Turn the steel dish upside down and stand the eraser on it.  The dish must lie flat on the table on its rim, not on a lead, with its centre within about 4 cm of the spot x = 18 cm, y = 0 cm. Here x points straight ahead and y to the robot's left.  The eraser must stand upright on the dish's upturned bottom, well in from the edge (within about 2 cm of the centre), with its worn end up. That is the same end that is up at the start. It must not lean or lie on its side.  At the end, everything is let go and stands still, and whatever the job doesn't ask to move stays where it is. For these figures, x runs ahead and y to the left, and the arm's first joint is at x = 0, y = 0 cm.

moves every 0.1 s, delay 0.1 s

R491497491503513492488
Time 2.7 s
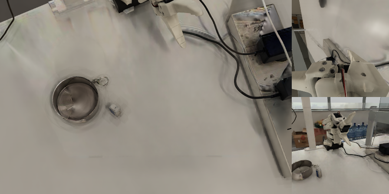C575 R515640310540559429467581549114

R483493482505526482488
R472493475506538475475
R465491472505543470482
R459494473503546468473
R456496475501546467483
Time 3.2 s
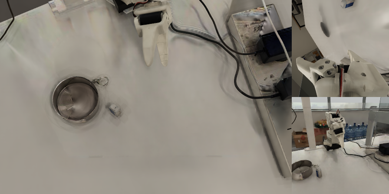C575 R502639299517556419532575558084

R452501480497545466475
R449503484494545467483
R446509491492545468476
R444511496488544469484
R447515504487541472481
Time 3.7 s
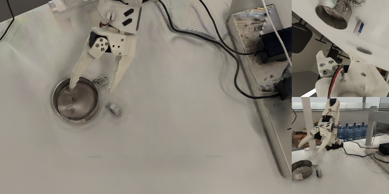C575 R476643292479551417594533496048

R451516508486537477488
R464515509488526485490
R475513508491517493495
R487506504495509497500
R495500500497503499500
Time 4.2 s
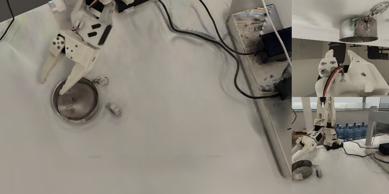C575 R458651296454548425585500448030

R498497498
R498497498
R498498498
R498498498
R498498498
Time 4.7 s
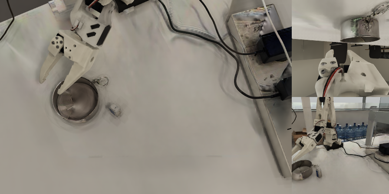C575 R458651296453547425585499447030

R499499499
hold
hold
R499507501
R499514502499500501500
R500518501497500502500
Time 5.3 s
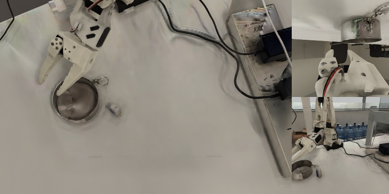C575 R457652296452545425584498446030

R499518499495500503500
R497513502498501502491
R494506504499503501491
R496501502499502501473
R499501501500500500478
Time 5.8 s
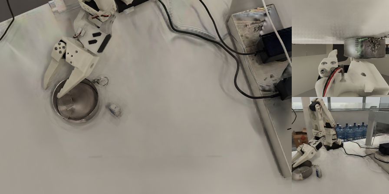C575 R456658297449540424583498444016

R500500500501500500489
R500500500501500500495
R500500500500500500495
R500500500500500500495
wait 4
R499492500501500500495
R498483501503500499495
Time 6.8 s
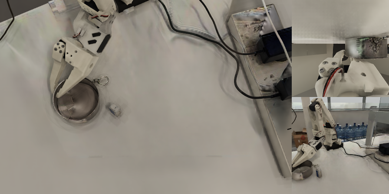C575 R455658297449540424582498443005

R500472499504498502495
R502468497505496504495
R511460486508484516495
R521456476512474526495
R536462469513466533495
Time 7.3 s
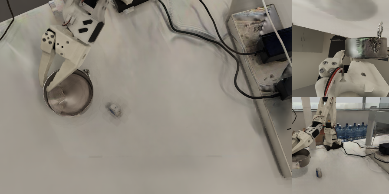C575 R456643294451543424587516454003

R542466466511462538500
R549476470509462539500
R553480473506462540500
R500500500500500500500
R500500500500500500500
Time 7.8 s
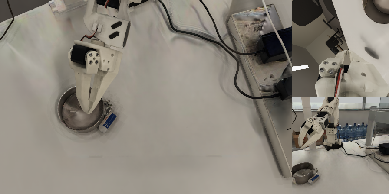C575 R473629281476534409571570507000

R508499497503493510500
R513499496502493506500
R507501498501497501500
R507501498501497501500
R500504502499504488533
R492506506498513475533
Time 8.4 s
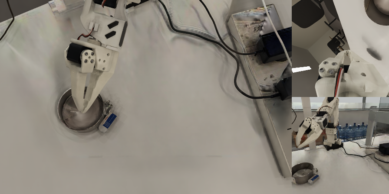C575 R472629281474534410571570506004

R482520511496522464523
R474530515494529459505
R477542518495528463500
R482547519495525468500
R488538516497517480500
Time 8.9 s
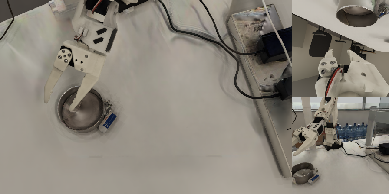C575 R464642286465544417593514467031

R493527512498510491500
R496515507499505496500
R498507505502502497500
R499502503
R498502503
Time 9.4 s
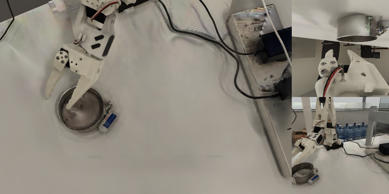C575 R462651289461546420590501456031

R498501502
R499501502
R500501502
R499501502
hold
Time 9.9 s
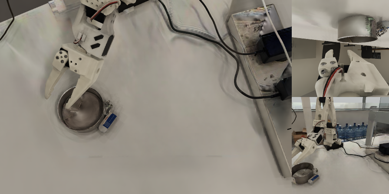C575 R461651290461547421590501456031

hold
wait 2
R499507501498500501500
R498513501496501502500
R498518501497501502500
R497517499495501503500
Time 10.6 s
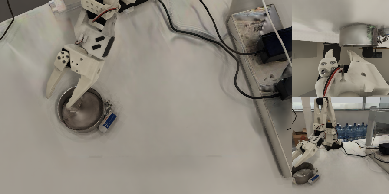C575 R461655291459545421589500454031

R496511499496501503489
R494505501498503501489
R495501501499502501472
R498501500500501501478
R499501499500500500490
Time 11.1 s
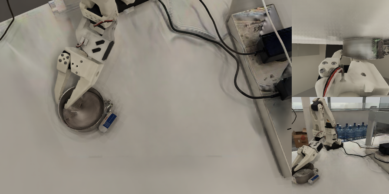C575 R459659292456541420588500452008

R500501499500499500495
R500500499500499501495
R500501499500499501495
hold
hold
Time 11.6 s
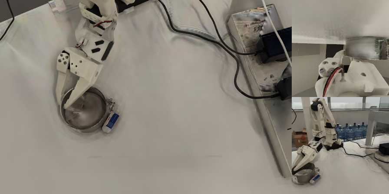C575 R459658291455540420587500451005

hold
hold
hold
hold
hold
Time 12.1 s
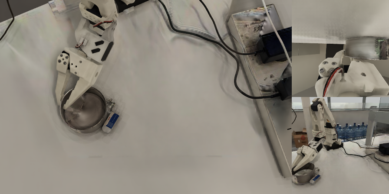C575 R459658291455540420587500451005

R501489497501498502495
R501478495502497504495
R509459485504487516495
R518450478507478526495
R530452473508470534495
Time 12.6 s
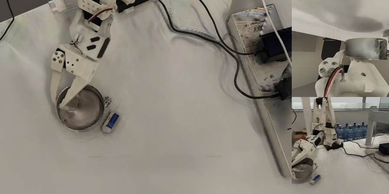C575 R459649289458541419591517461005

R535458473508468538495
R539463475505468538495
R542465477502468539495
R546472482501468540495
R548475485498468540495
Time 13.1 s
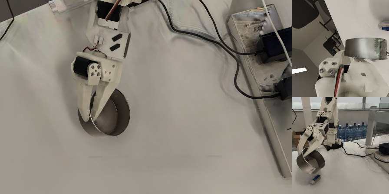C575 R476635278480537409564575517005

R549481491496469541495
R550484495494469541495
R550491501492470540495
R549494504489471540495
R547504509488472541495
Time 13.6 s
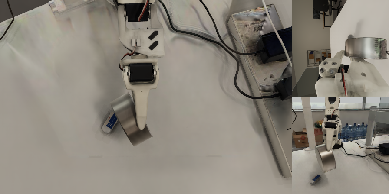C575 R499629275507527404481595526005

R544511512487473541495
R542520515486475541495
R540524516483475540495
R537530519487478529495
R536531521490480517495
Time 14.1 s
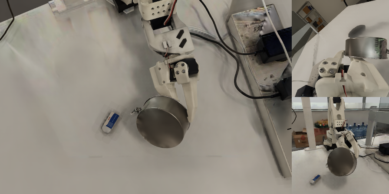C575 R518640281532520407419556484005

R533525520494483507495
R530516517496486501495
R525508513497489499495
R521505511497490499495
R514501507498493499514
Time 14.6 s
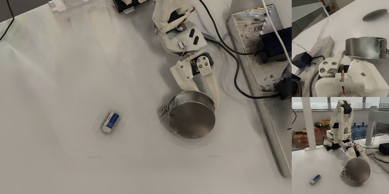C575 R530652289550520416419546463005

R508500505499496500509
R506499504499497500507
R506498503499497500500
R506497503499497500500
R506496502499497499500
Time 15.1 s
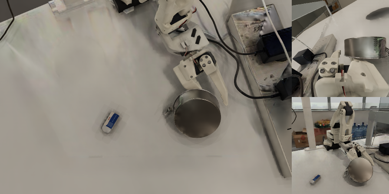C575 R532653290552519417420546461014

R505503505496496506506
R504510507494495513506
R502516508494494517510
R502515507493493519507
R502515509494492520509
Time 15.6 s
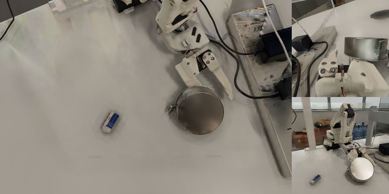C575 R533657293554525420416526451023

R501516510496492520506
R498511513499493516505
R496508517502494513500
R495504518504495509500
R496499514504497505500
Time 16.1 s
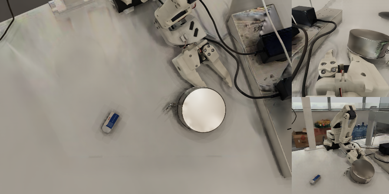C575 R532663299555537425420500441031

R498499509502498502500
R500499504
hold
hold
hold
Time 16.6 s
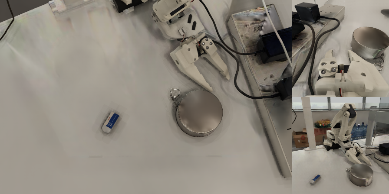C575 R531663302555541427421500439031

hold
hold
hold
hold
hold
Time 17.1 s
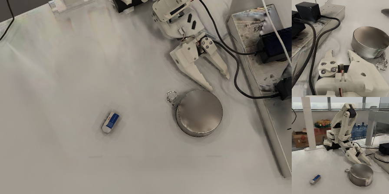C575 R531663302556541428421499439031

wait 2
R501493500503500502505
R502487500505500504505
R501482498506501504505
R500481496507502504500
R499480492507504504500
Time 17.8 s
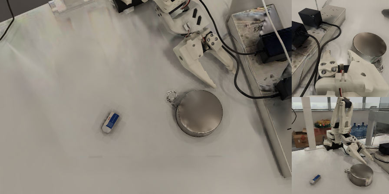C575 R532657302553549431421499438037

R497481488507506504500
R495481479508509504500
R493479471509512504500
R490482462511515504505
R489485457513516504505
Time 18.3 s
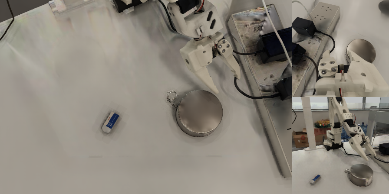C575 R531649293539568438415500447039

R488496459515515505505
R488502461514514504500
R487516467515513505500
R487524471515512505500
R486527489513509504500
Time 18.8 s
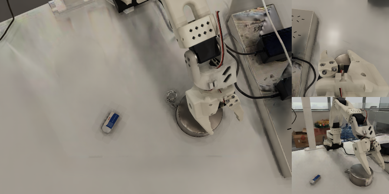C575 R528655277519588456407501462044

R486522503507506502500
R485513514506505502500
R483506520507505502500
R482499524505506501500
R482498527505506501500
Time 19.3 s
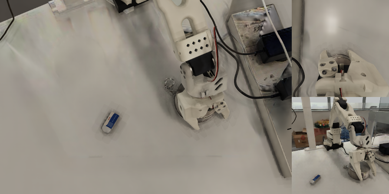C575 R524661284514593465407501464044

R482500527506506501500
R485500523505505501500
R488499518504505501500
R489499515503505500500
R493499507502504500500
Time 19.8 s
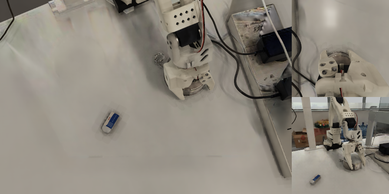C575 R518660297511596473405502468044

R496500501501503500500
R497499498500503499500
R497499497500503499500
R497499498500503499500
R497499498500503499500
R497499498
R498499498
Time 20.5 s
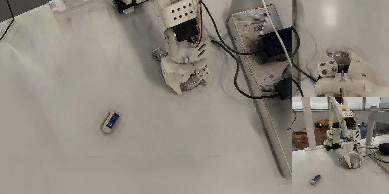C575 R517661298510596474405502469044

R498499498
hold
hold
hold
hold
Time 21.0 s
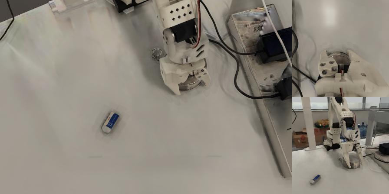C575 R517660298510596473405502470044

R497487494500503499500
R494474488499506499500
R480473478501518498500
R465480473504528498500
R454492474509532499500
R451500479514532499500
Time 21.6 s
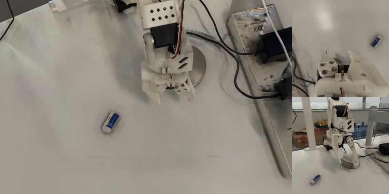C575 R506650289504597475400504501044

R456505485515528499495
R462508490514523498495
R472509494511517498495
R480508496509512498500
R488509498507507499500
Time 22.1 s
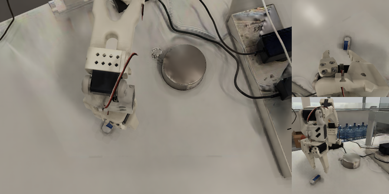C575 R486653283500600499410501543038

R492510499505505499500
R497507500503502499500
R499503500
hold
R500502501
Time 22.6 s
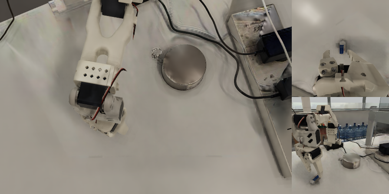C575 R483655282501600503413499549038

R500502501
R500502502
hold
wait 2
R500506500
R500511501502500499500
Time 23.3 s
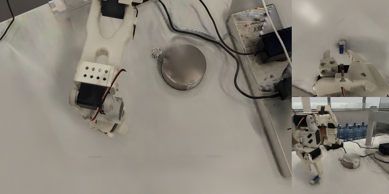C575 R483656282501600504413499549038

R499514501502500499500
R499516500502500499500
R500512499
R500510499500500500500
R500505499
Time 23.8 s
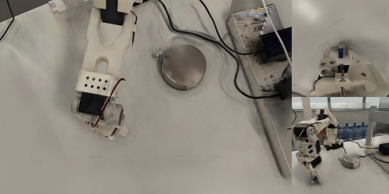C575 R483662283502600508413498549038

R500503500
R500501500500500500462
R500501500500500500462
R500500500500499500475
R500500499500499500485
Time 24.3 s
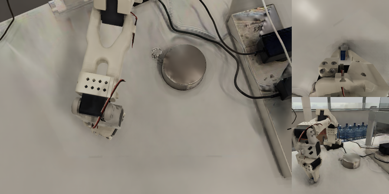C575 R483663283502600508413498549015

R500501500500500500485
R500500499499500500485
hold
hold
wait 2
R500494500497500501490
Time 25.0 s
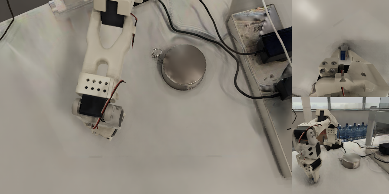C575 R483663283502600508413498549015

R500489499493500501490
R501482497485498503490
R501478496480496504490
R503477495474493506490
R505478493470491508490
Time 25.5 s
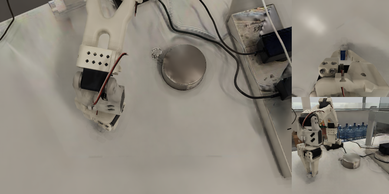C575 R482655281497598482412506547015

R507482494469490509490
R507486493469489510490
R509492494472490510490
R511495494474490509490
R511499495477491509490
